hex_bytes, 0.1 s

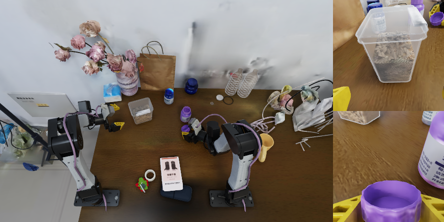R 137 959 497, -73 40 55, 60 1 80, 49. L -231 889 541, 88 29 38, 38 6 -92, 94. Camera 977, 2 84 54, 100 -3 0

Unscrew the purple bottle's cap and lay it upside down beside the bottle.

8068007FD7FF809800F247FA7F78297F98127FC000
